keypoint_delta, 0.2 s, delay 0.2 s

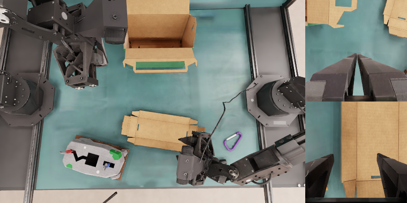R 109 606 -43, -50 84 22, 14 -17 97, 51. L -103 380 167, 31 95 3, 11 0 -99, 0. Camera 681, 2 98 19, 100 -2 0

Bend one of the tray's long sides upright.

R501506499500501496500498505 L500500500
